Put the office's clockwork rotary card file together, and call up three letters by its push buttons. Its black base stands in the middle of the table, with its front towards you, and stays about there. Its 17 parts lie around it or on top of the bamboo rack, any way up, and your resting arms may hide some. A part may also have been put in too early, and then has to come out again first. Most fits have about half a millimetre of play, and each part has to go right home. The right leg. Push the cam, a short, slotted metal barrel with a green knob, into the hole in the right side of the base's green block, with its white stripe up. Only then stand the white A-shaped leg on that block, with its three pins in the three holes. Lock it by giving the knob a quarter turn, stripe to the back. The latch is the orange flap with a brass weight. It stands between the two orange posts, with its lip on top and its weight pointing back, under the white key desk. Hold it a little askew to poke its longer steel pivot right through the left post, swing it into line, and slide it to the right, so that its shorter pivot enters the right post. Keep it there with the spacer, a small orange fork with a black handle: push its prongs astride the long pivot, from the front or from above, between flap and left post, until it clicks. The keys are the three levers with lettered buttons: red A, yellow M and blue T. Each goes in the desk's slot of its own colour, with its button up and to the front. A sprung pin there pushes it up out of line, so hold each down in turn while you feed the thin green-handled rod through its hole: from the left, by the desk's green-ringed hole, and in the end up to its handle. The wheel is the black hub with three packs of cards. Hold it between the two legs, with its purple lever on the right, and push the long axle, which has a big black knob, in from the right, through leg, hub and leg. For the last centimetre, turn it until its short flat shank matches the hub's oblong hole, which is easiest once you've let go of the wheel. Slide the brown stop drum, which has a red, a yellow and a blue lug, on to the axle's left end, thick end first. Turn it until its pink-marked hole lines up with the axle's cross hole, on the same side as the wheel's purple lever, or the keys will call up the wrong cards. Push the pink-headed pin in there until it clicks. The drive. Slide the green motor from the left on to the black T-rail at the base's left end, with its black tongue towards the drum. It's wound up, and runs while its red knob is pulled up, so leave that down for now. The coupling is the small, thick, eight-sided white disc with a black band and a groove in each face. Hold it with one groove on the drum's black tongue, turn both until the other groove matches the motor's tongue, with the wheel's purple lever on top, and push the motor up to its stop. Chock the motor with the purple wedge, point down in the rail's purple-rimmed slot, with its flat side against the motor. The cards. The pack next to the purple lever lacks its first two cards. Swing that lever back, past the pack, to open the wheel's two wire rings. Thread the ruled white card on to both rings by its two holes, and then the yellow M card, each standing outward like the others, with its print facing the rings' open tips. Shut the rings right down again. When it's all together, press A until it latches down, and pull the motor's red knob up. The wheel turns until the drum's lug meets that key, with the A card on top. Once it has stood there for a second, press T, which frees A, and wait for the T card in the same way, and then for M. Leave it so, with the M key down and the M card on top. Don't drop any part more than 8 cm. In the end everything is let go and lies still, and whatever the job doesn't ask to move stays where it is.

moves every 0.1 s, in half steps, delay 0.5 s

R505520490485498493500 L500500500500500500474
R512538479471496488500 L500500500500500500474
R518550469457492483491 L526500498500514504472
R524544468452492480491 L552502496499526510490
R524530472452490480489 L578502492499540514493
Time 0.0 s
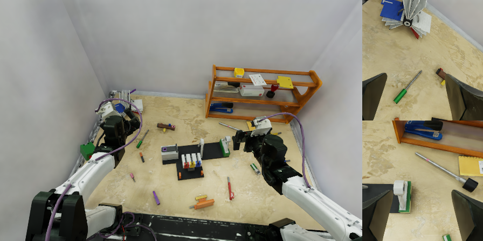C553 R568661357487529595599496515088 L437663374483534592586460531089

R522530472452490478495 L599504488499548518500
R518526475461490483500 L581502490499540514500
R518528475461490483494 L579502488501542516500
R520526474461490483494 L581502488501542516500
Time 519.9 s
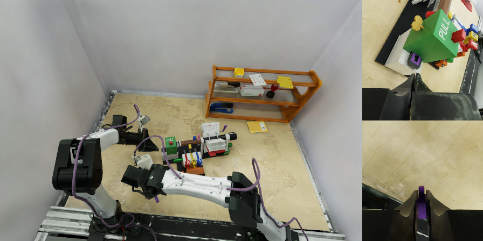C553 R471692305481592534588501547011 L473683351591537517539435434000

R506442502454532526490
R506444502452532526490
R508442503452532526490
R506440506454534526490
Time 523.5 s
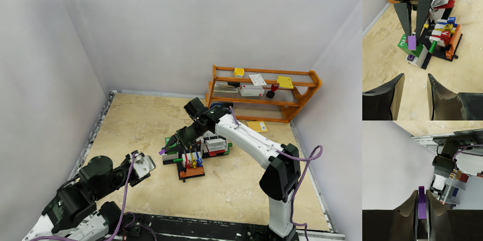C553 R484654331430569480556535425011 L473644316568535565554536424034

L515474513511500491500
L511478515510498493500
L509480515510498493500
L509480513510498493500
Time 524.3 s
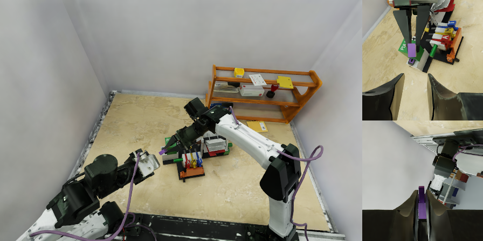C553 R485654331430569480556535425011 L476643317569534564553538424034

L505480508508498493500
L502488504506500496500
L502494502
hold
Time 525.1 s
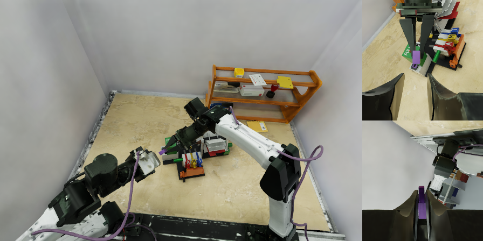C553 R485654331430569481556535425011 L478640319569529566555539426034

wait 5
L507504510498498500500
L518506521
L518506521
L522510522498496502500
L520508521498498500500
L520504521
L520504521
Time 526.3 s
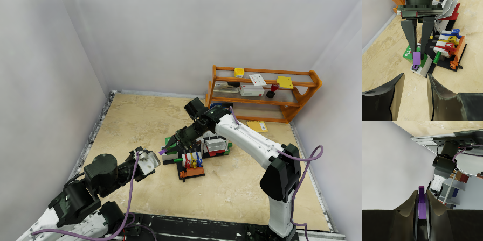C553 R485654331430569481556536425011 L478640319569528566555539426034

L517502519500498498500
L515496515
L513496515
L511498515
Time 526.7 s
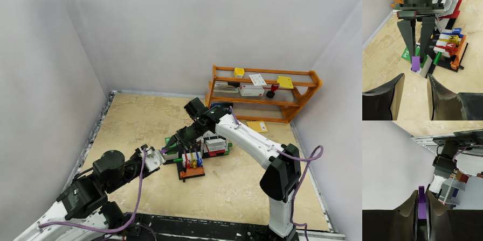C553 R485654331430569481556535425011 L481643323568532566554539426034

L511500515500496496500
L509500511
L507498508
L504494506
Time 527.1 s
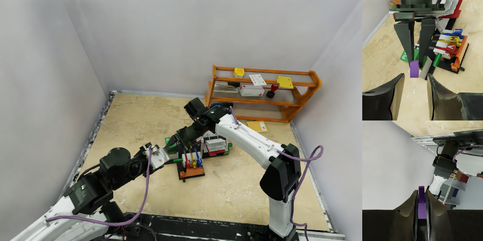C553 R485654331430569481556535425011 L482644324567533566554539426034

L502492504
L502494504
L504494504
L502494502
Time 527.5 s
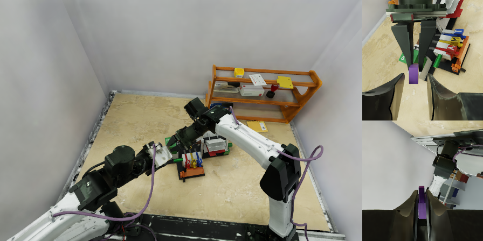C553 R485654331430569481556535425011 L484646326567534566554539425034

L502498502
hold
hold
hold
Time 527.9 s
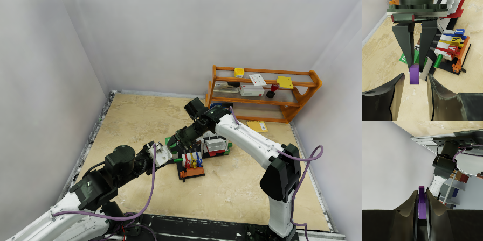C553 R485654331430569481556535425011 L484645326566534567555539426034

hold
hold
L500502498500502502467
L500502498500502502467
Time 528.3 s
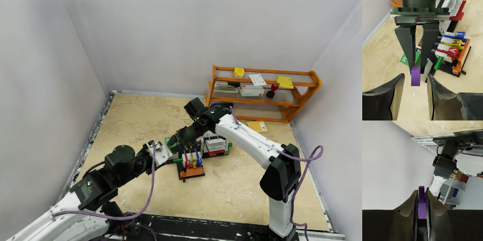C553 R485654331430569481556535425011 L484645327566533567556538426034

L500502500500502502477
L500500500500500502490
L500500500500500502490
L500500500500500502490
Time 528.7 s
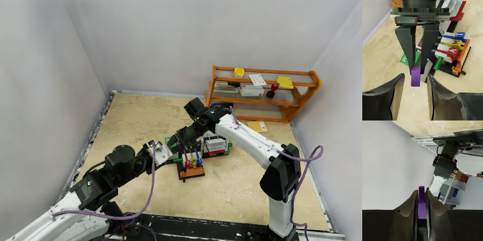C553 R485654331430569481556535425011 L484645327566533567556538426029

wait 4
R500500498500498500514 L492510497492512503490
R500500498500500500513 L487522493484524505490
R522486502502498496512 L468538498473536510490
R546474504504496494500 L456546499465544513490
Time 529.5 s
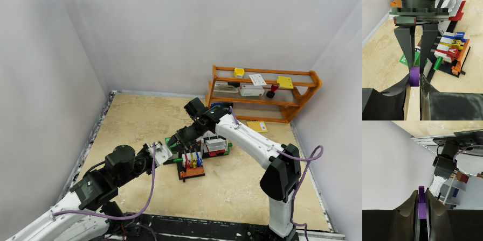C553 R485654331430569481556536425011 L484645327566533567556538426012

R563466515515494489500 L451544510463542513490
R572460527527496486500 L457548513459540511490
R554462526529496490500 L484534497468540504490
R548476522537494485500 L502530504466540503490
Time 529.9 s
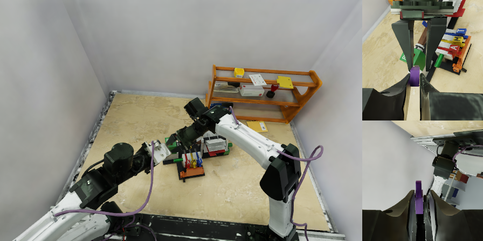C553 R485654331430569481556536425022 L482647328568536564554536424012

R548492524543492481500 L509524515466536503490
R553502532550492476500 L523526536460534503490
R557502540554492474500 L529538542456532503490
R559504542556492474500 L539536537460528503490
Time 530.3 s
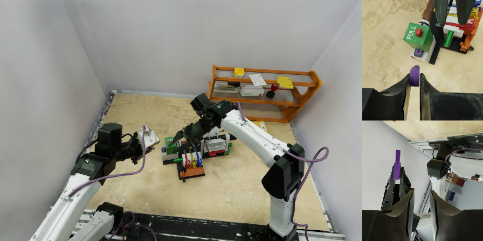C553 R494650334435574485559537428023 L470657337567557548544521413012

R559510542554494472500 L547528539464528501490
R545516535542496477500 L541512517476522496490
R543516539542496477500 L535510505481516493490
R546516545546496476500 L525510492485512493490
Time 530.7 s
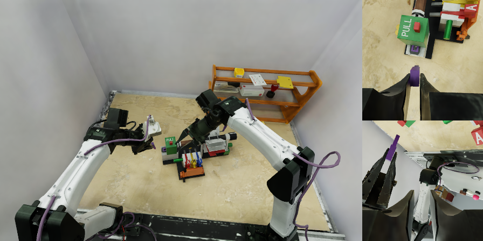C553 R499650336440580495564544437023 L471662344569566530532509406012

R552514548552494474500 L525506490487510491490
R556508552558494473500 L525510490489508491490
R554502556562494473500 L523512484491506491490
R555502558562494473500 L523510484493506490490
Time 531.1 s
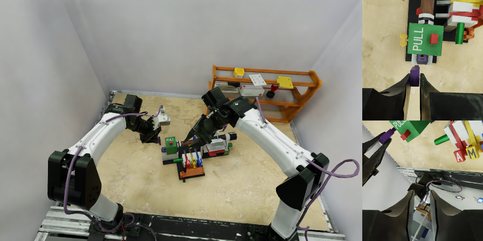C553 R507650339450586512572549451023 L476670354568573512522495403012

R553502562562496473500 L521514480493506490490
R551502564564496473500 L516520477489504491490
R551500564564496473500 L512516477489504491490
R551496564564496473500 L512508479489502491490
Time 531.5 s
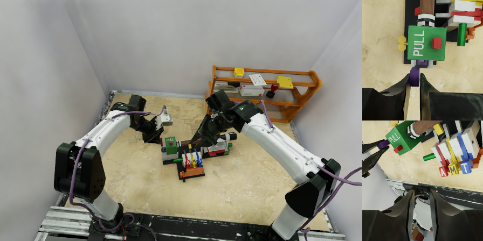C553 R513652341458587525579549463023 L478672354567573508520493402012

R549488564566496473500 L513502481489502491490
R549486566566496473500 L512500479489502491490
R549484566566496473500 L512502479489502491490
R549482566566496475500 L510502479489502491490
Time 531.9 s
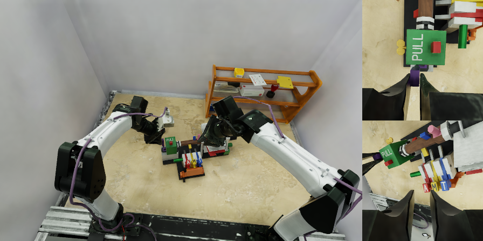C553 R523654344467582547587545481023 L479674354568573508519493402012

R549478566566498475500 L510500479489502491490
R551474566568498477500 L509498483491502493490
R549468564568498477500 L505498488494500496490
R549466562570498477500 L501500490
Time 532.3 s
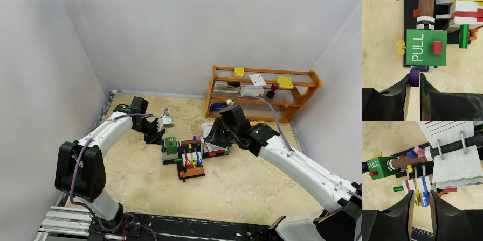C553 R530656347473573562592538495023 L479675354568573508518494402012

R547462561570498477500 L499502492
R545460559569498479500 L498502494
R532454552555500486500
R527458544545502490500
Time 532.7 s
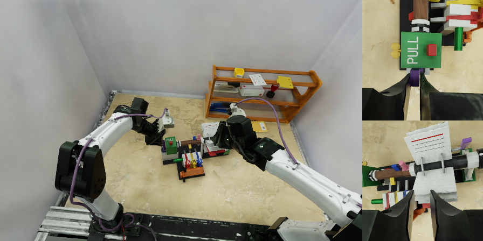C553 R537658351477559577596526508023 L480675353570571506517491402012

R521462535536504493500
R520476527528504496500
R520486521522504496500
R518488521518504497500
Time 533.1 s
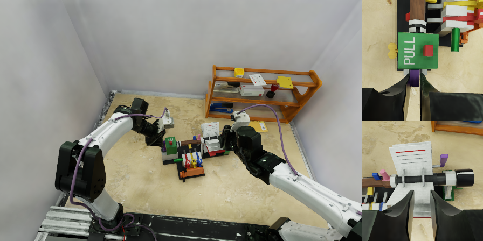C553 R545660355479541589598511518023 L481675352571571504517488402012

R517490517516504497500
R515490517516504499500
R513492515516504499500
R509488515514504501500
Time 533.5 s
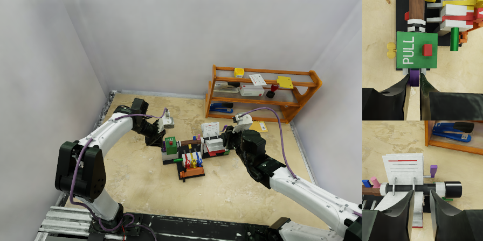C553 R548659358480530593598504520023 L481675352571571504517488402012

R503484514512502501500
R501480514510502503500
R501482514508502503500
R503484514508504503500
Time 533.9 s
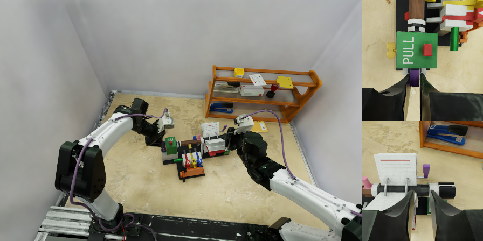C553 R550660358482528594598500519023 L481675352571571504517488402012

R503484514508504503500
R501486512508502503500
R501492510506502502500
R500498506
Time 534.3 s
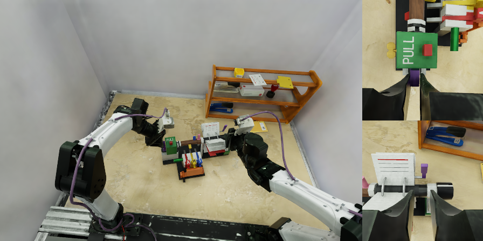C553 R551660359482527595598499519023 L481675352571571504517488402012

R500506504
R500510502
R500510500
R502508498
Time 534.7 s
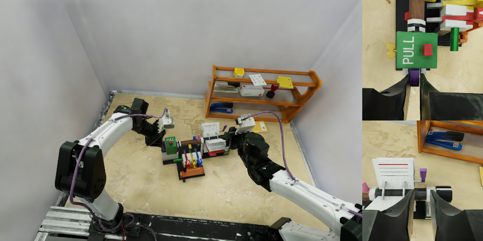C553 R551657360482522596598500519023 L481675352571571504517488402012

R502504498
R502504498
hold
R500504498
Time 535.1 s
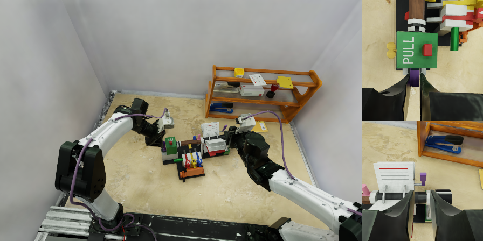C553 R551658361482522596598500519023 L481675352571571504518488402012

R500504498
R500504498
hold
hold
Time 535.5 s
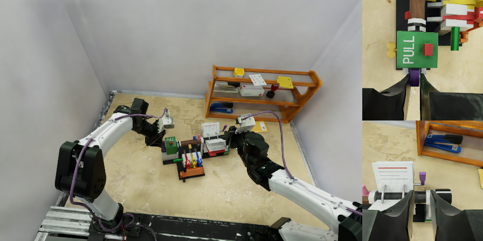C553 R551658360483522596598499518023 L480675352570571504518488402012

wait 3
L500500502
L500502504502500498490
L498504504
L498504506502500496490
L497504508
L497504510
L499504508
L499506510
L499506512
L499508512500500494490
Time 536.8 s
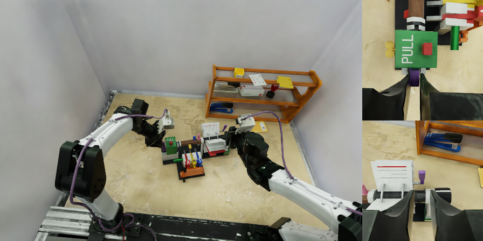C553 R551658360483522596598499518023 L480676351570571504518488402012

L499508510
L499508508
L501508508
L502508506
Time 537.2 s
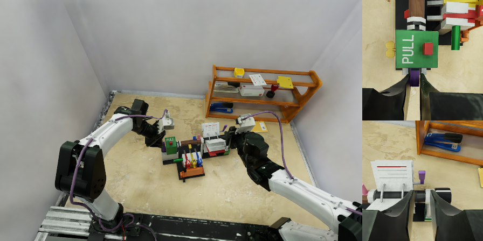C553 R551658360483522596598499518023 L480676352570571504517489402012

L502508504
L502506504
L500504504
L500500504
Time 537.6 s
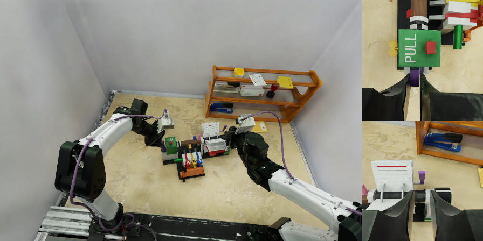C553 R551658360483522596598499518023 L480676352570571505518489402012

L500498504
L500498504
L500498504
L500498504
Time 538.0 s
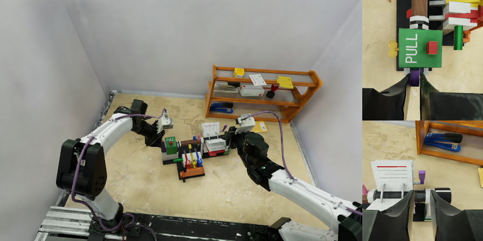C553 R551658360483522596598499518023 L480677352572569503517487402012

L500498504
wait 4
L502500504510500503490
L506502504517500507490
L508504501521500508490
L506508502523498510490
L506512500519498511490
L506516500515498511490
L504514502511496509490
L502516502507496508490
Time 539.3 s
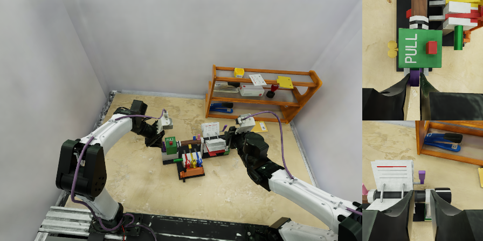C553 R551658360483522596598499518023 L480677352572569505517490402012

L502518502507496508490
L502514502505498508490
L502518502505498508490
L500520500503498508490
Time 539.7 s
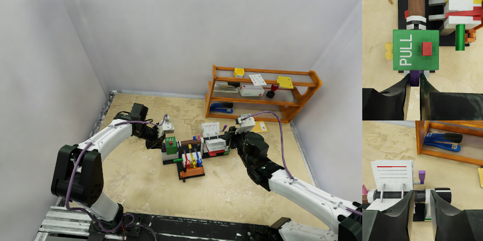C553 R551658360483522596598499518023 L481679352571569509516497401012

L500520500501498508490
L500518500501498508490
L500516500501496508490
L500514500500496506490
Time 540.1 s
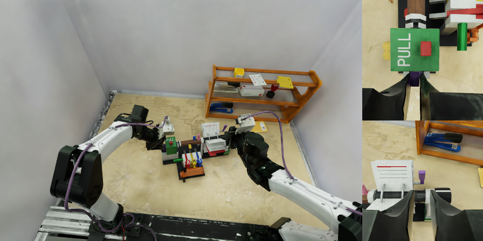C553 R551658360483522596598499518023 L481680351571570510516498401012

L500514500500496506490
L500510500500498506490
L500510500500498506490
L500508500500498506490
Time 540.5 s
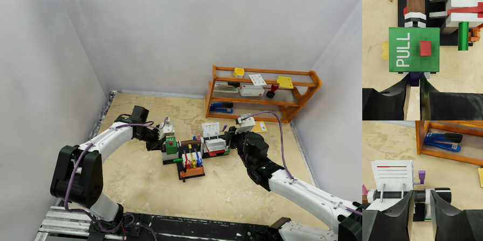C553 R551658360483522596598499518023 L481681351571570511516498401012

L500508500500498506490
L500508500
L500506500
L498506500
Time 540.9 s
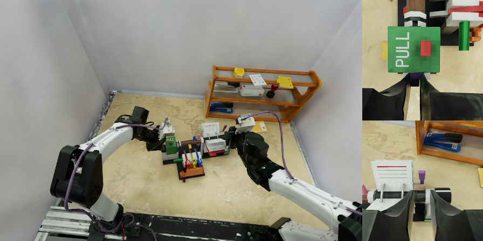C553 R551658360483522596598499518023 L481682351571570511517499401012

L498506500
L498506500
L498506500
L498506500
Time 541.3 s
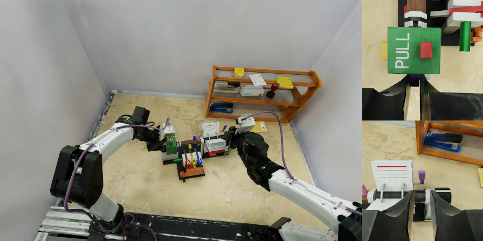C553 R551658360483522596598499518023 L481682351569571512518499402012

L498506500
L498506500
L500502500
L500500500500500500490
L500500500500500500523
L500500500500500500523
L500500500500500500521
L497500492
L497502488494500500500
L497502488492500501500
L497502488492500501500
L478486478490502501500
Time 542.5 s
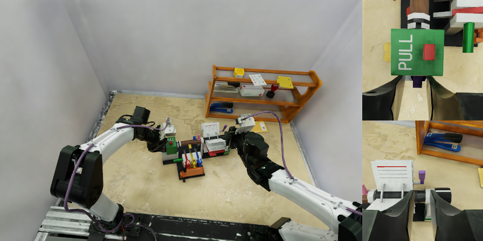C553 R551658360483522596598499518023 L481682353569571514518502402034

L462468469490504501500
L448446480496502498500
L446424498506500496500
L466426505512502493500
L488440501511506491500
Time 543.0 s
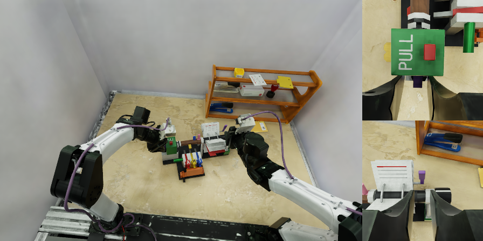C553 R551658360483522596598499518023 L481683352569572512518500402034

L504460496507506491500
L506470496506506494500
L506470502508504493500
L506468504508504493500
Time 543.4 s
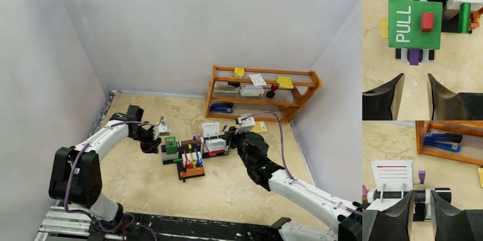C553 R551658360483522596598499518023 L473680350567574510520495402034

L506470506510504493500
L506476504508502493500
L504486502
hold
